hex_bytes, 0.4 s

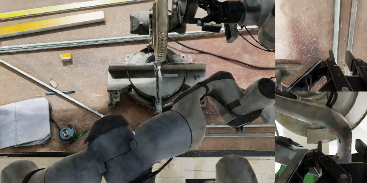R 173 678 562, -100 0 0, 0 0 -100, 65. L 380 1004 278, 2 100 0, 0 0 -100, 28. Camera 1097, 0 93 38, 100 0 0

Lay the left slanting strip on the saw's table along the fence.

80080080080080080045F22B7FD7898047F0904AE7
